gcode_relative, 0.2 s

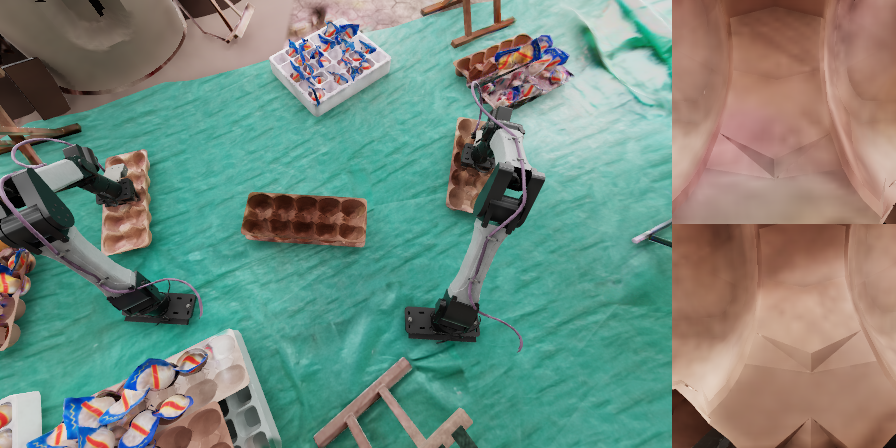R 520 -537 17, 22 -4 -97, -20 -98 0, 35. L 333 600 17, 16 5 -99, 30 -95 0, 36. Camera -67 -127 888, 37 4 -93, 6 -100 -2

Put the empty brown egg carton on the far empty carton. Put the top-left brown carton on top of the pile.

T1 G91 G1 X0.3 Y-0.1 Z0.2 A-0.1 B0.1 C-0.4 S29.3
T2 G91 G1 X0.5 Y-0.1 Z0.0 A-0.4 B-0.3 C0.0 S29.5
